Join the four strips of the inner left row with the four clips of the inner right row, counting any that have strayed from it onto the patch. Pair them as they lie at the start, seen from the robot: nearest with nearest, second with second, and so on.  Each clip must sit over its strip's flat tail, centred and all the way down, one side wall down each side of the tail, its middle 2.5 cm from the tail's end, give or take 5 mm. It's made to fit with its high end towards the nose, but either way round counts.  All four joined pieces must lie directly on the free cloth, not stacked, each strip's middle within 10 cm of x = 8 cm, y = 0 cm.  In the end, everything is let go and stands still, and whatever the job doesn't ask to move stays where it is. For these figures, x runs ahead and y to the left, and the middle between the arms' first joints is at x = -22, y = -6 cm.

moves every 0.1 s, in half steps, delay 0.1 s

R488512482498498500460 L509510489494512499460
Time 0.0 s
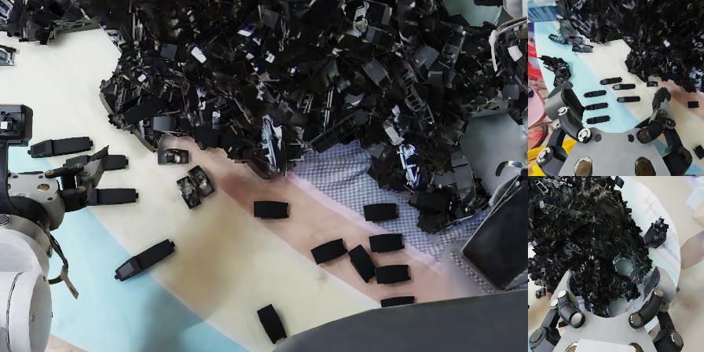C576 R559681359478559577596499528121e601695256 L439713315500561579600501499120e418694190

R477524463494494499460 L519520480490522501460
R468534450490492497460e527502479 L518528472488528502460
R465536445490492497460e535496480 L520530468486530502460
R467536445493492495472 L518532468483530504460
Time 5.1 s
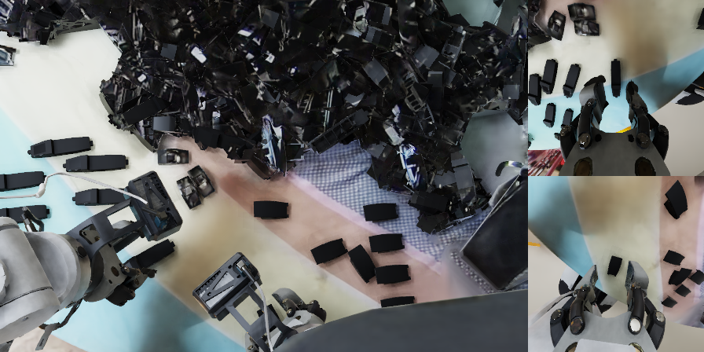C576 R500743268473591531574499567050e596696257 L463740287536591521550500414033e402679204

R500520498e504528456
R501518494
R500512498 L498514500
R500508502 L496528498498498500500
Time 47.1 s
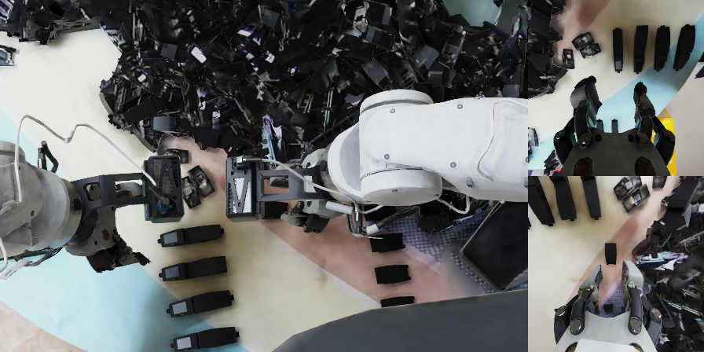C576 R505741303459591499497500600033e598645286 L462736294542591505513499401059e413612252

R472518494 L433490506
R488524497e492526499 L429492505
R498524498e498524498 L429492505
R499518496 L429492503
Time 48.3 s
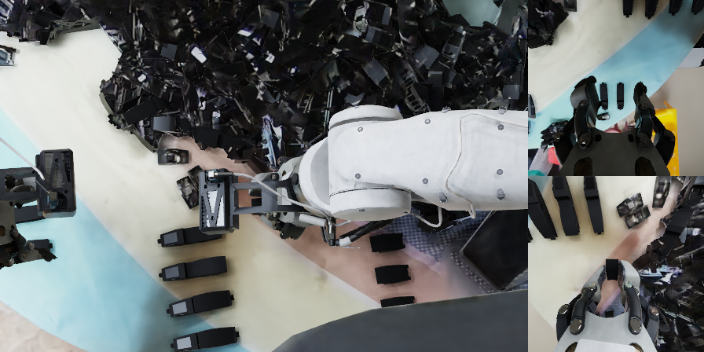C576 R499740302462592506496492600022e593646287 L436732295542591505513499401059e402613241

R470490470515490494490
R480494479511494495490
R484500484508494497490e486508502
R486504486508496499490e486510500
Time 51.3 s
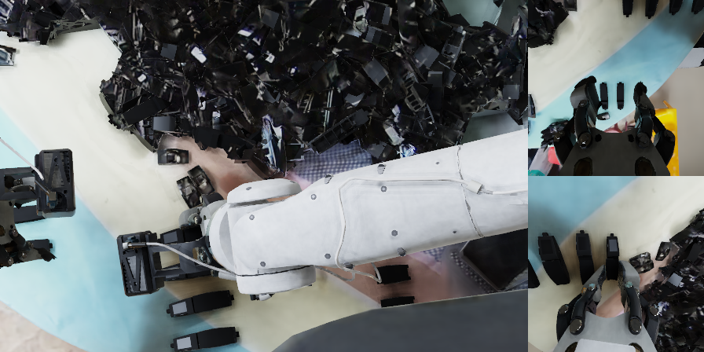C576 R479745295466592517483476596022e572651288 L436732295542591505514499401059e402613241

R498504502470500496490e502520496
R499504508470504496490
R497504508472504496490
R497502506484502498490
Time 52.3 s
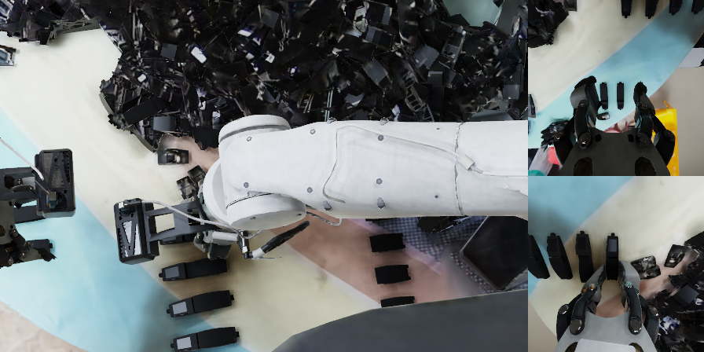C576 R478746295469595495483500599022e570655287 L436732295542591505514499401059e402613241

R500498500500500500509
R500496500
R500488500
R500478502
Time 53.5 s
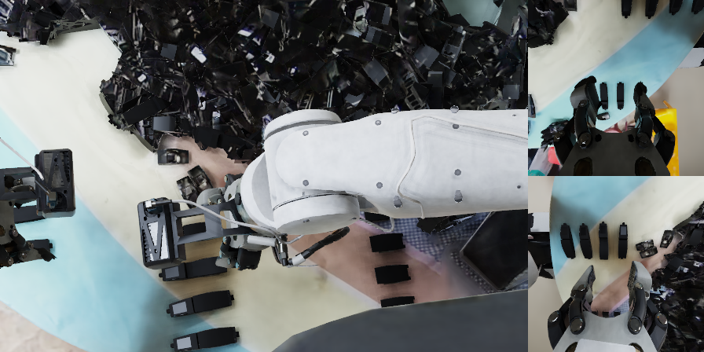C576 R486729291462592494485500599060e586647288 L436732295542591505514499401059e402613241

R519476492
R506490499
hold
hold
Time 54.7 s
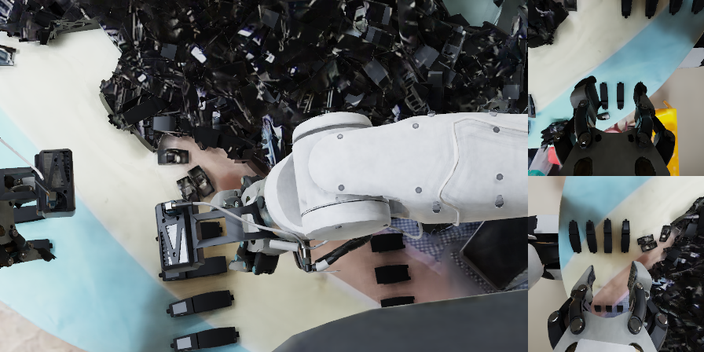C576 R489725289459591495485499599060e592646287 L436732295542591505514499401059e402613241

hold
hold
hold
hold
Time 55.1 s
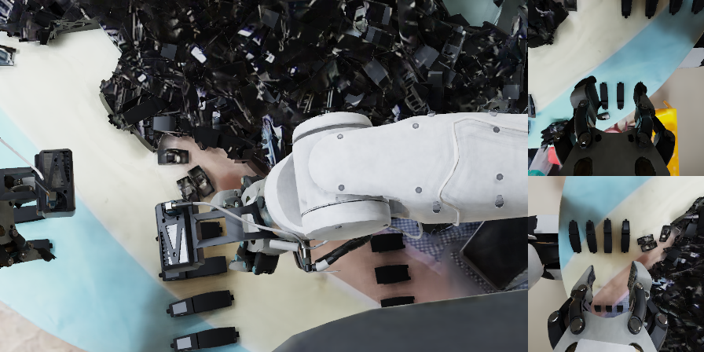C576 R489725289459591495485499599060e592646287 L436732295542591505514499401059e402613241

done
